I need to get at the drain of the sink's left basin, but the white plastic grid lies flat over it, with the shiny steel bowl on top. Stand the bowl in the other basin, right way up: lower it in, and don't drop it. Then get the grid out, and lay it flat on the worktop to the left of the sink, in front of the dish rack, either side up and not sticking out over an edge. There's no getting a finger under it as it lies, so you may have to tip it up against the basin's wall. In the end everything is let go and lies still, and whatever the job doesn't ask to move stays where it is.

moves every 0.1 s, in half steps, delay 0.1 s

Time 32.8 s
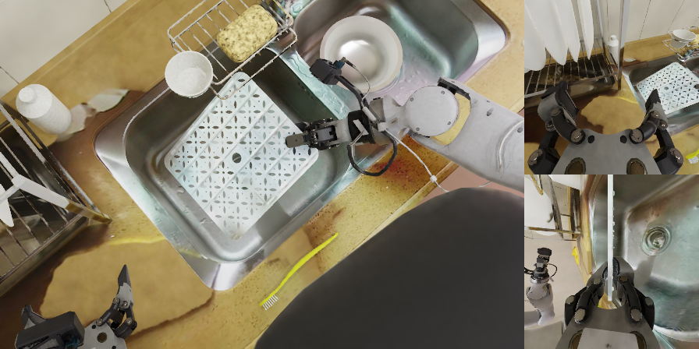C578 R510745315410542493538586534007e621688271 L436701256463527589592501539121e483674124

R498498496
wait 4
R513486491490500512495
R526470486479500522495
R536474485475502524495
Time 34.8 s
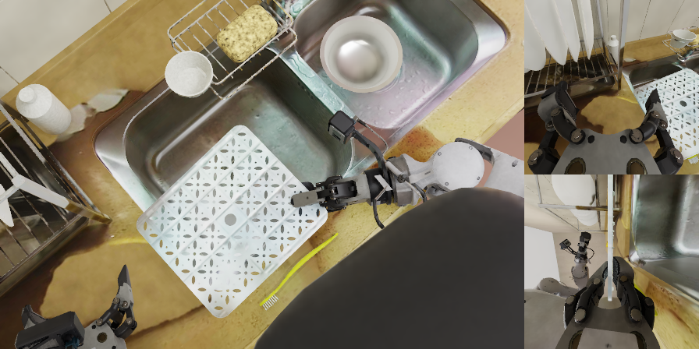C578 R510727285402511484510599509007e630686255 L436701256463527589592501539121e483674124

R455486436
R450488440500498500495
R446494444
R442494449503500499495
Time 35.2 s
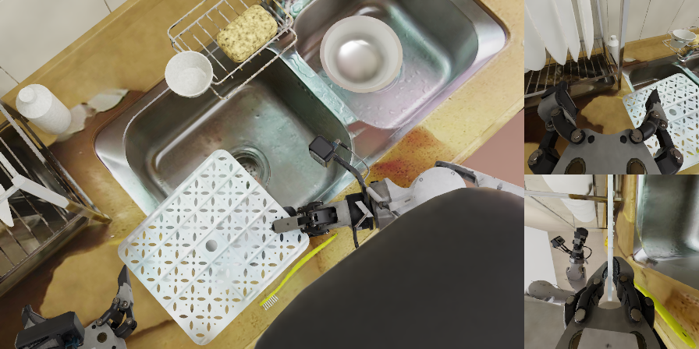C578 R501727274402514484512599511007e628688251 L436701256463527589592501539121e483674124

R463492469
R460490470
R450498463
R440496450500498500495
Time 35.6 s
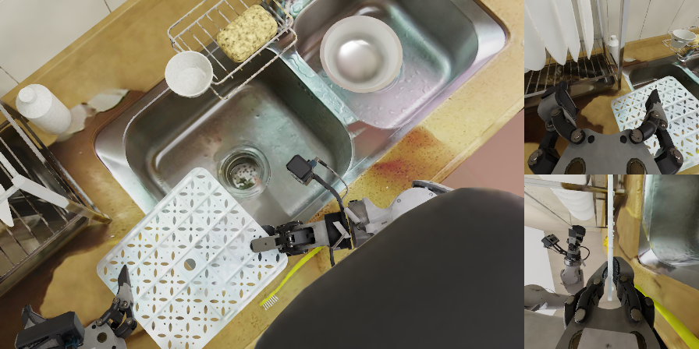C578 R493726266402515484513598512007e624691248 L436701256463527589592501539121e483674124

R460498470
R459496471
R450502463503500499495
R440498450501500498495
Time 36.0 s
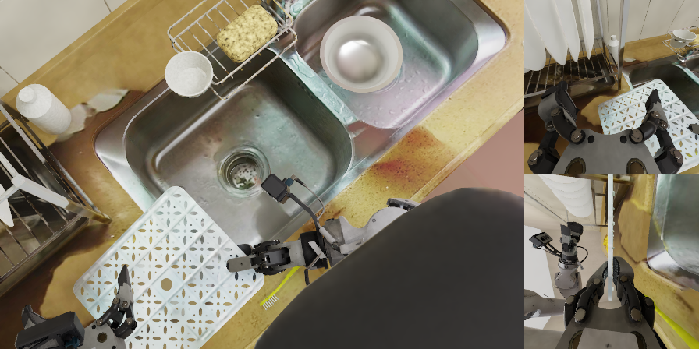C578 R484727259403516483513598513007e617695245 L436701256463527589592501539121e483674124

R460496470
R461494468
R452500464503500499495
R441498451e453516492
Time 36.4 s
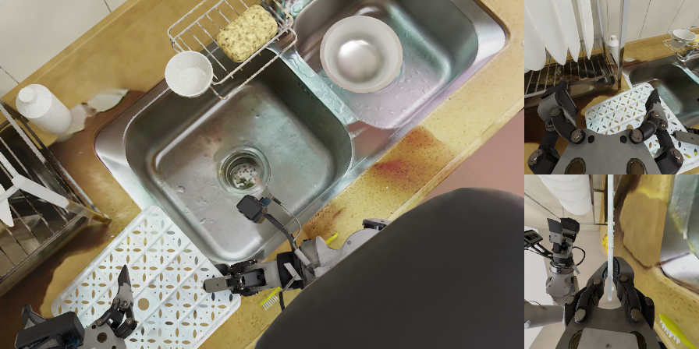C578 R475727251403517483515598514007e611698242 L436701256463527589592501539121e483674124

R460496470
R459498467501498498495
R450502463
R442496454501500498495
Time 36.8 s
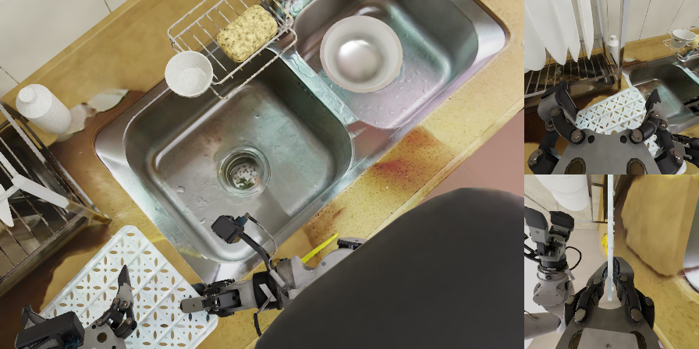C578 R466727244403518483516598516007e604700241 L436701256463527589592501539121e483674124

R463498472
R472508477505500496507
R475524484507500493500
R477520481504498493500
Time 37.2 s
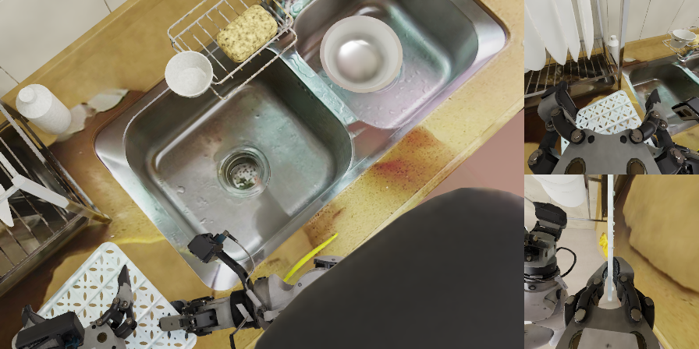C578 R459729238404522483518597518007e597702239 L436701256463527589592501539121e483674124

R485516490511496486514
R490518494518492479510
R490512496521490475519
R493508500517490477513
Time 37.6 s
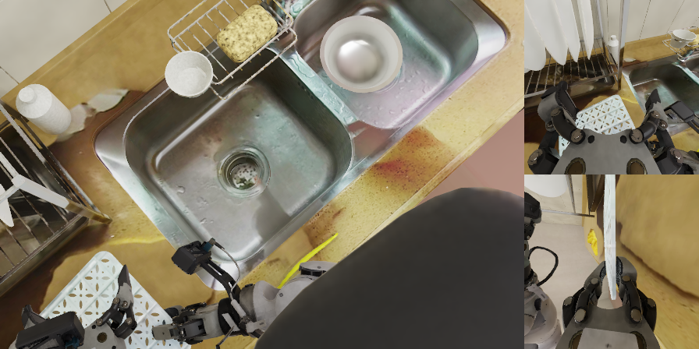C578 R457735236408536482530591528019e593702240 L436701256463527589592501539121e483674124

R493500500511492486509
R496504502510494488513
R497508501511494486512
R497508501511494486508
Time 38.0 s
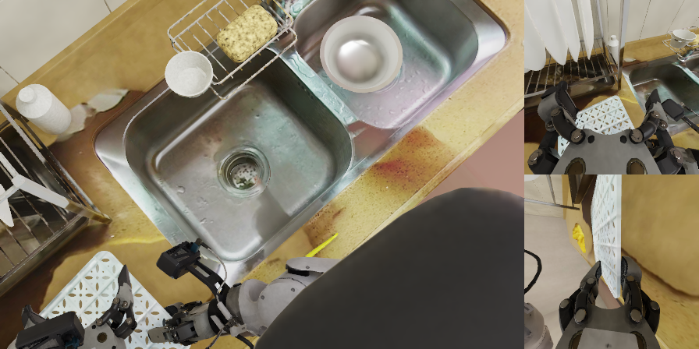C578 R457737236415549481540584537036e589703244 L436701256463527589592501539121e483674124

R497506501509494487500
R496500502504496493500
R496496502
hold
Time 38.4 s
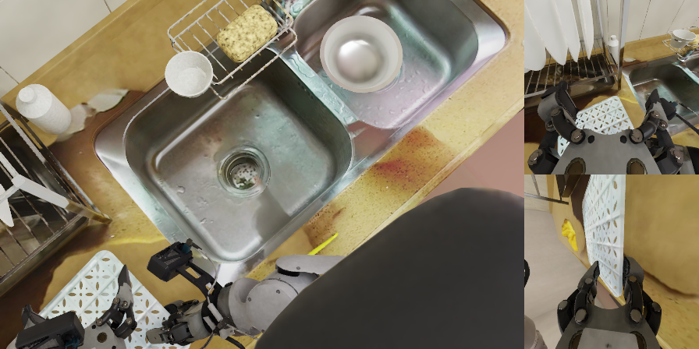C578 R457738236420556481545579542041e586703247 L436701256463527589592501539121e483674124

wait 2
R510500511
R521502523
R529504533
R532506532
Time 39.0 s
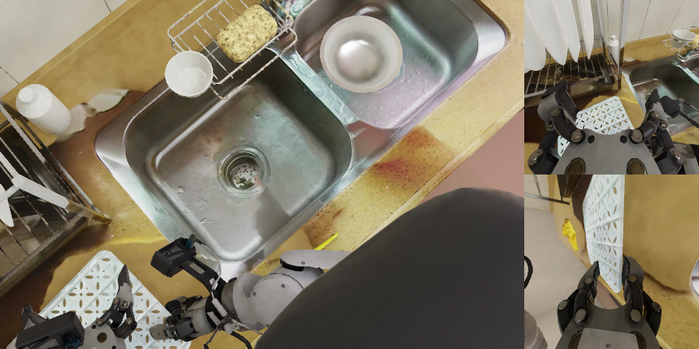C578 R459738238419556480544579543041e588703249 L436701256463527589592501539121e483674124

R532500532
R532498535
R537472547
R543448558
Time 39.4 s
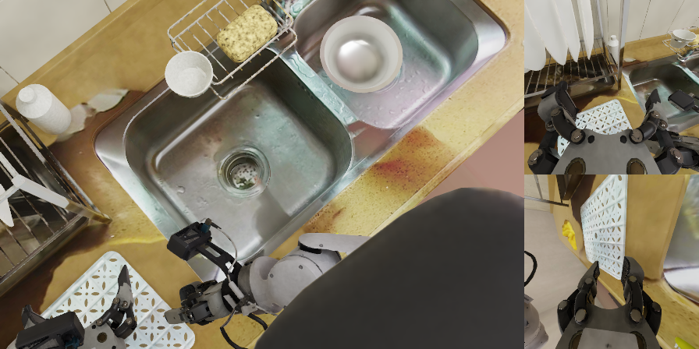C578 R465737244420556480544579543041e594702252 L436701256463527589592501539121e483674124

R544432568
R545430571
R543430570
R543430570
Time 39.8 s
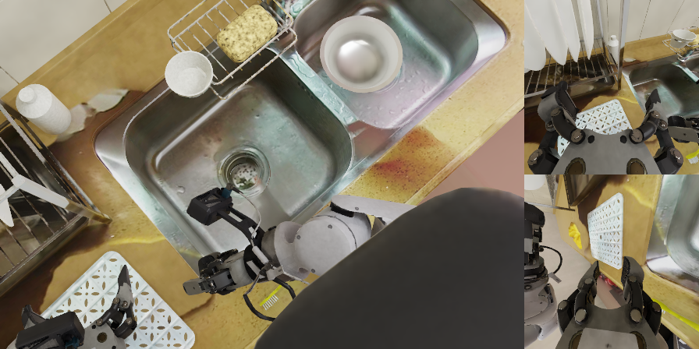C578 R473724255420556479544579542041e601700258 L436701256463527589592501539121e483674124

R528458546
R509486523
R503502502
hold
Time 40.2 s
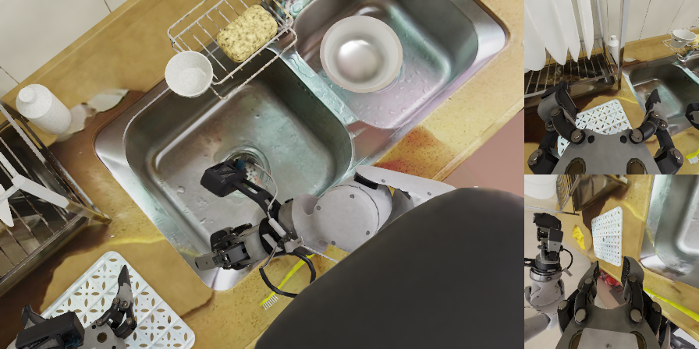C578 R478717262419556480544579543041e604698263 L436701256463527589592501539121e483674124

hold
hold
hold
hold
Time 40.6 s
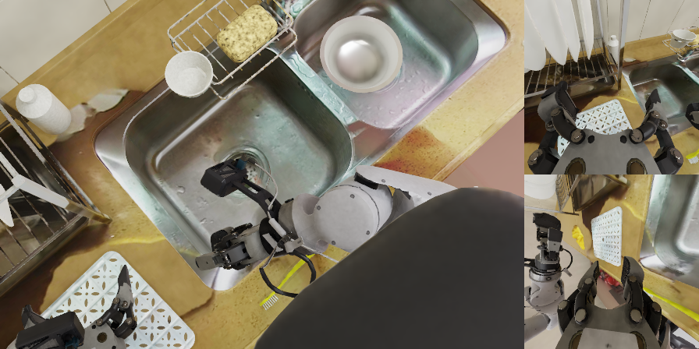C578 R478717263420556480544579543041e604698263 L436701256463527589592501539121e483674124

hold
hold
hold
hold
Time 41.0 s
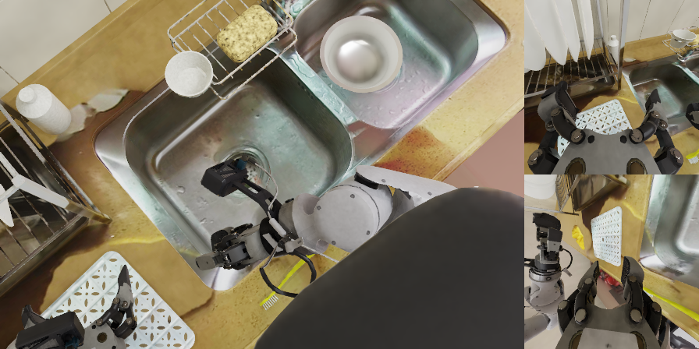C578 R478717263420556480545579543041e604698263 L436701256463527589592501539121e483674124

hold
hold
hold
hold
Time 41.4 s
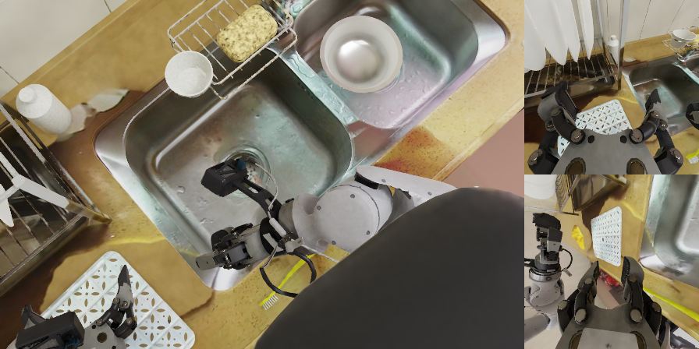C578 R478717263420556480545579543041e604698263 L436701256463527589592501539121e483674124

done
